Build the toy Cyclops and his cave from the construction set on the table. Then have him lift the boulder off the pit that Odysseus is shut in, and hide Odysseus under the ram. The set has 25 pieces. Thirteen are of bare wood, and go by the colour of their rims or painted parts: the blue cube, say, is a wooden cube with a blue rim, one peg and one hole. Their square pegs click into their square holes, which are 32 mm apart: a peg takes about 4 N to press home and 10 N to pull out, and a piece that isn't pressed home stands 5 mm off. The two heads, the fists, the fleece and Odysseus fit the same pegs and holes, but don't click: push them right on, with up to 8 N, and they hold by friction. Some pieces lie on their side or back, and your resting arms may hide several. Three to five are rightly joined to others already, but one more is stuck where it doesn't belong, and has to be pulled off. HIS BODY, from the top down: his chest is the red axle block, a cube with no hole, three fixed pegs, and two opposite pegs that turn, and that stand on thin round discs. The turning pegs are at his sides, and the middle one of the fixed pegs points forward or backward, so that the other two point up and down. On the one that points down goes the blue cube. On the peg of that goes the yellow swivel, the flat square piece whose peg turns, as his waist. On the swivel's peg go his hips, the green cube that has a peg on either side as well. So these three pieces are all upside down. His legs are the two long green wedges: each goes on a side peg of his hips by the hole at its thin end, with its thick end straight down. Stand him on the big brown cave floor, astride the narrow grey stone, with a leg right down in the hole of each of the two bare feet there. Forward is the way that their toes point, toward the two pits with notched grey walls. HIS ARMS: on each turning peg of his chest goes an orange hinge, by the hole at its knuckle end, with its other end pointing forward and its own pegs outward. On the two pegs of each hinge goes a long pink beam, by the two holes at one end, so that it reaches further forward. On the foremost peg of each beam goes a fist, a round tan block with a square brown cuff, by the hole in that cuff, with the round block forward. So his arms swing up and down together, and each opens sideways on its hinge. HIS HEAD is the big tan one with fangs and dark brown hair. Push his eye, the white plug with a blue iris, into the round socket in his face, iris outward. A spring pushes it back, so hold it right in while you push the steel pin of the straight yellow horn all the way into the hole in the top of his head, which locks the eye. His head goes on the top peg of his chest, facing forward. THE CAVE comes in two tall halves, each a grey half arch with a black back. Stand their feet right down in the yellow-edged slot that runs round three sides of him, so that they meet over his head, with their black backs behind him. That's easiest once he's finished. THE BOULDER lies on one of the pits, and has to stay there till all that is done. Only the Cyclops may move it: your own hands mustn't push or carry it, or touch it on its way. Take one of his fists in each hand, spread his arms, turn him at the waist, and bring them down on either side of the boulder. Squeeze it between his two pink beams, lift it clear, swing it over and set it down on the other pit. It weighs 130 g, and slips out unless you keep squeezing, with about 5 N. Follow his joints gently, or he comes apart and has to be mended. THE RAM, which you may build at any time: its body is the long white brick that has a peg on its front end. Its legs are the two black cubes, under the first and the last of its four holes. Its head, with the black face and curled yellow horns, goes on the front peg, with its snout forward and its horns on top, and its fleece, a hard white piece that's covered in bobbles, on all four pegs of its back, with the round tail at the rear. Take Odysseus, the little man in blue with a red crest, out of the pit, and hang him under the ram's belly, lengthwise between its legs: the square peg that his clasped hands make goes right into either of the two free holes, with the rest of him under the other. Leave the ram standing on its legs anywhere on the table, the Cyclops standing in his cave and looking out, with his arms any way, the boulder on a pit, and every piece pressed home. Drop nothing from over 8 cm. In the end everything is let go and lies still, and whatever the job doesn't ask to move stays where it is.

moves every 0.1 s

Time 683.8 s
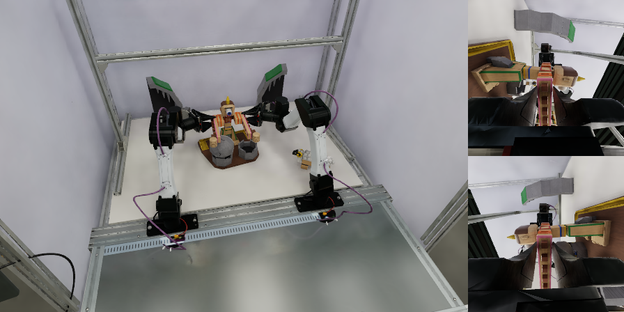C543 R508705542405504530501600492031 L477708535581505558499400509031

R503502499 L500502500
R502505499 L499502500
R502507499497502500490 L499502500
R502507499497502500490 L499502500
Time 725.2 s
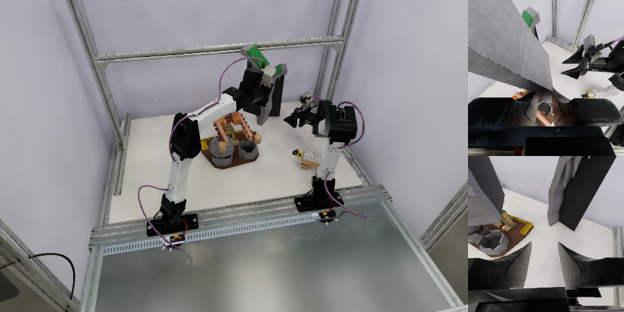C543 R564708543428507569569501573055 L534669526549532581583511446024

L489496543507490493490
L484503552507487493490
L482502548506487494490
L475508549505483494490
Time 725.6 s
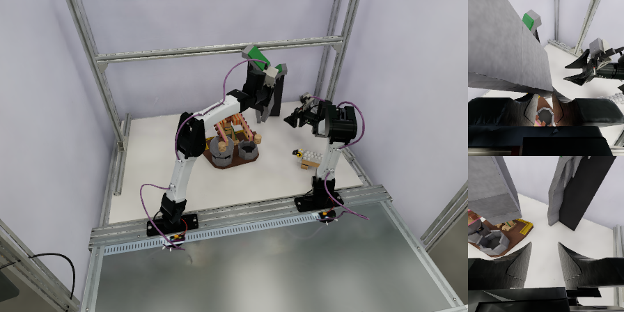C543 R564708543428507569569501573055 L537672532547529583584513448026

L469514550503478493490
L465519553502475493490
L461530551501469493490
L460534545500466493490
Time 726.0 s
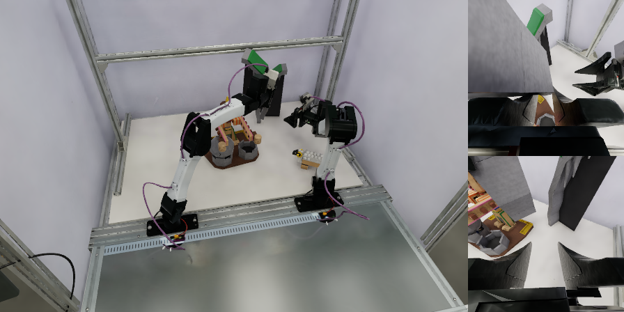C543 R564708543428507569569501573055 L537678540538526589589516457028

L463524534500471491490
L466525525500472490490
L471521517501475490490
L481513506503478492477
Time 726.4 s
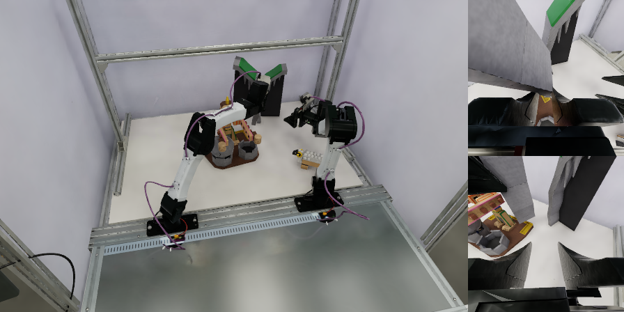C543 R564708543428507569569501573055 L526691549512529595598513484024

L493506498505482493477
L499503495505485494477
L502501493505488495490
L502501493505490495490
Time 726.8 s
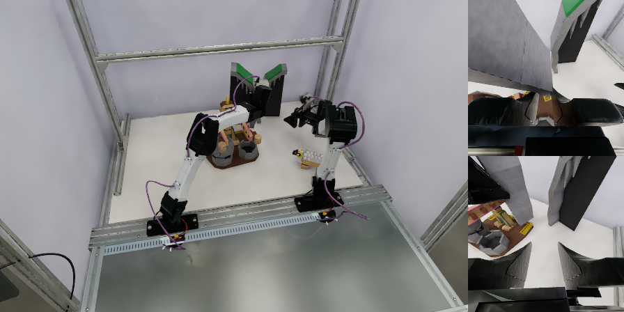C543 R564708543428507569569501573055 L524695548500528596599512496024

L501498495505492496490
L500497495505492496490
L501499495504492496490
L502502494504492496490
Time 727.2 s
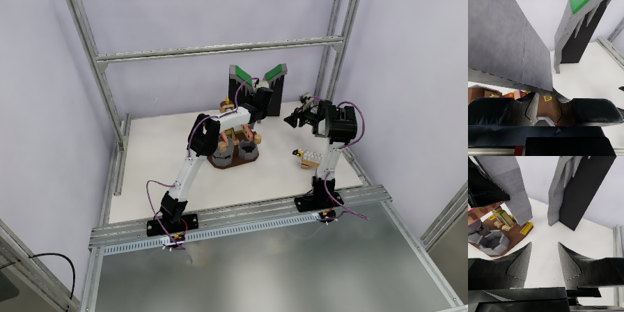C543 R564708543428507569569501573055 L523696548495527596599511502024

L504501494504494497490
L504497495504495497490
L503493495504496497490
L503491496504497497490
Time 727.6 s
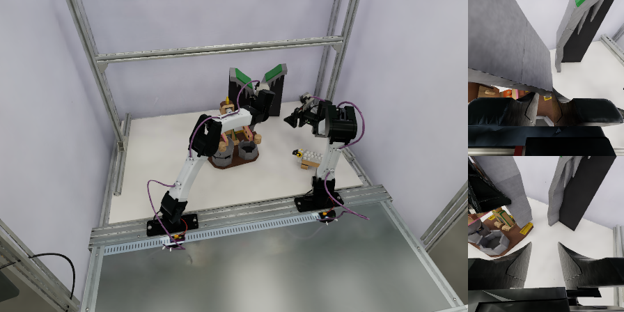C543 R564708543428507569569501573055 L523699547491527596599511506024

L503490496504498497490
L504490496504498497490
L504490496504498497490
L504490496504498497490
L504490496504498497490
L504490496504498497490
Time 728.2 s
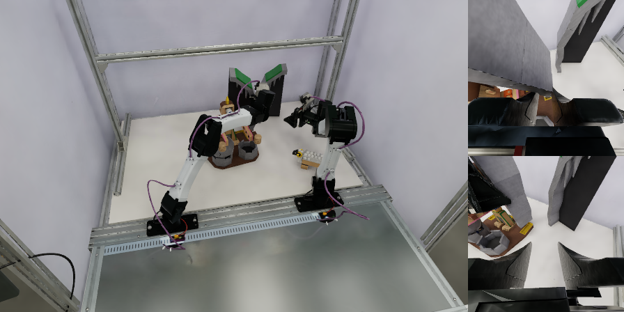C543 R564708543428507569569501573055 L523699547490527596599511507024

L504491496504499497490
L503492497503499498490
L500494498
L498496499
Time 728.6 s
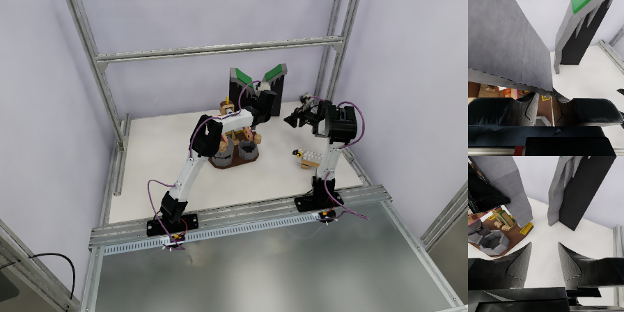C543 R564708543428507569569501573055 L524697547490524596599509508024

L498497500
L498497500
L499497500
L499497500
L498497500
L499497500
L499497500
L499497500
L499497500
L497503498499497499490
L496508497499494499490
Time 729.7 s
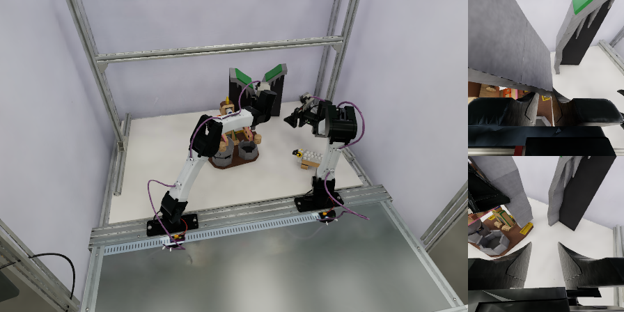C543 R564708543428507569569501573055 L524697547489524596599508510024

L495514497498490499490
L494520498496489499490
L493523501495488500490
L489522502495489500490
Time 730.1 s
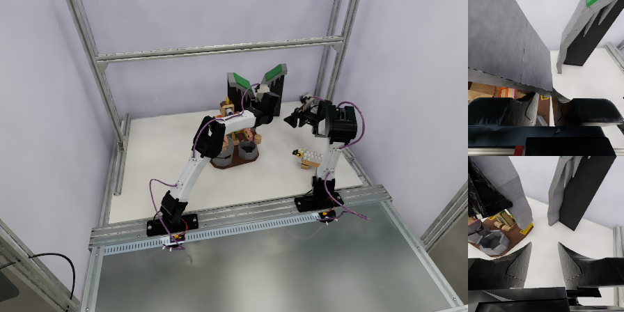C543 R564708543428507569569501573055 L523701547480525595598505519024

L489515501496491501490
L488512501496492502490
L488509503497492501490
L488509504497492501490
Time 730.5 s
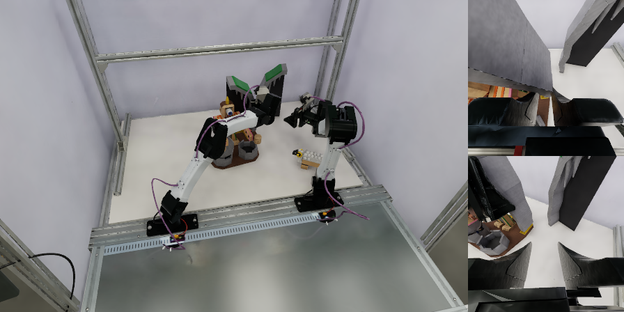C543 R564708543428507569569501573055 L523704547476527593597504524024

L488512504496493502490
L487513503496493503490
L487512502496494503490
L486510502496494503490
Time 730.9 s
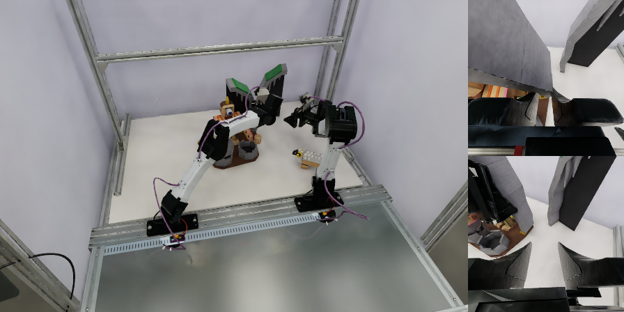C543 R564708543428507569569501573055 L523707548472529592596503528024

L485508503497494503490
L486505503497495503490
L485505502497496504490
L485504502497496504490
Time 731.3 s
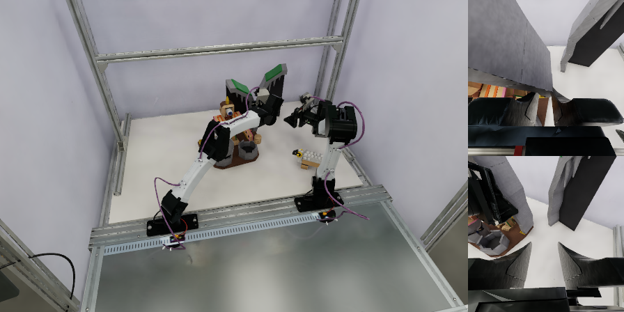C543 R564708543428507569569501573055 L523708548471530591595503530024

L485504502498496504490
L486503503498496504490
L486503503498497504490
L486503503498497503490
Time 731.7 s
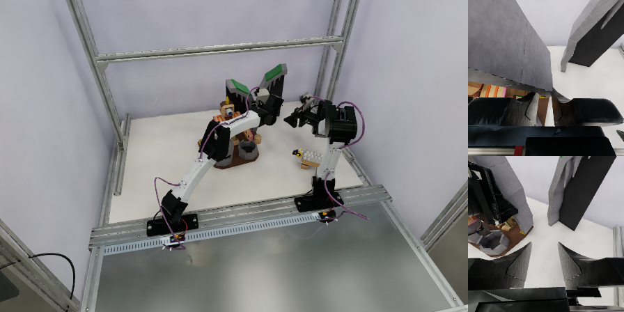C543 R564708543428507569569501573055 L523708548470529591595503530024

L486503502498497504490
L486503502498497504490
L486503502498497503490
L486503502498497503490
L486504502498497504490
L486504502498497504490
L486503502498497504490
L486503502498497504490
L486503502498497504490
L486503502498497504490
L486504502498497504490
L487503502498497503490
L490504501498498503490
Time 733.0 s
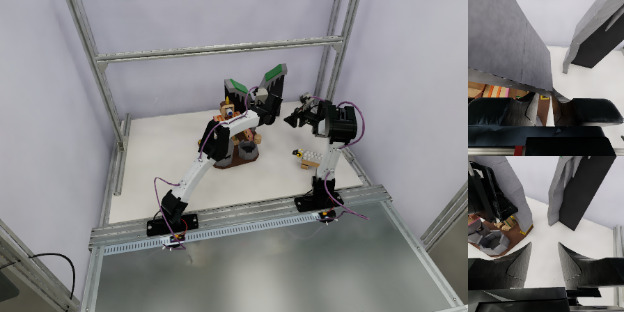C543 R564708543428507569569501573055 L521708549468529590595504532024

L493504499498499503490
L495503499498499503490
L496503498498499503490
L496503498498499502490
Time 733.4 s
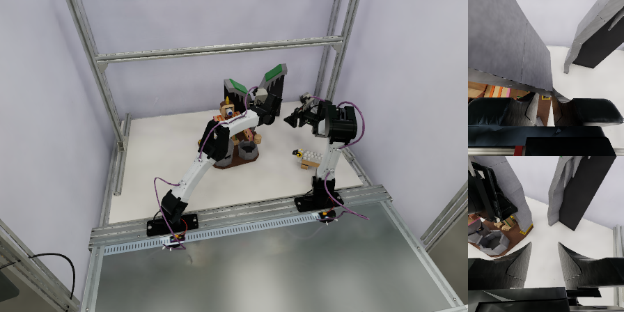C543 R564708543428507569569501573055 L520708549468529590595505532024

L496502499
L497502499
L497501500
L497501500
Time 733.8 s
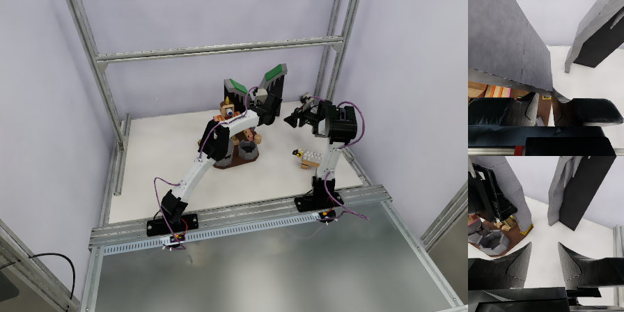C543 R564708543428507569569501573055 L520708549468530590594505532024

L497501500
L498501500
L497502500
L496503500499500502490
L496505500
L495506500
L496503501
L496498501
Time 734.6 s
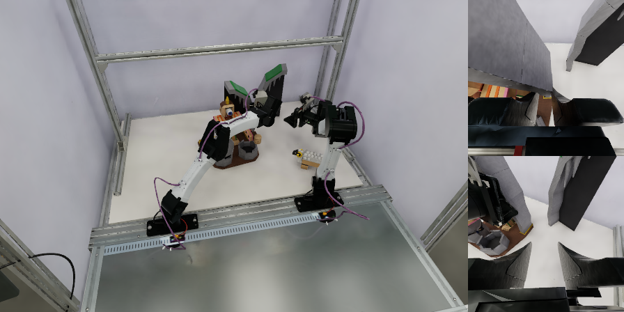C543 R564708543428507569569501573055 L520711549467530589594507533024

L497496501
L497496501
L497496501
L497496501
L497496501
L497496501
L497496501
L497496501
L497496500
